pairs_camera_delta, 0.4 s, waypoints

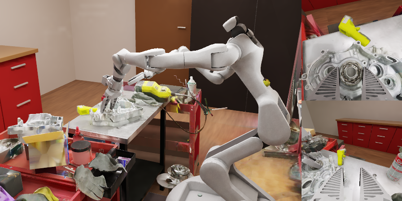R -134 -123 2121, -87 47 17, 0 -34 94, 48. L -270 55 1967, -33 76 57, 64 -26 72, 69. Camera 797, 0 -94 -34

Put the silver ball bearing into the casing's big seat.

R: position x=+0 y=+0 z=+0 grip=+1 | L: position x=-1 y=+1 z=+0 rotation rx=-0.1 ry=-0.2 rz=+0.0 grip=+15
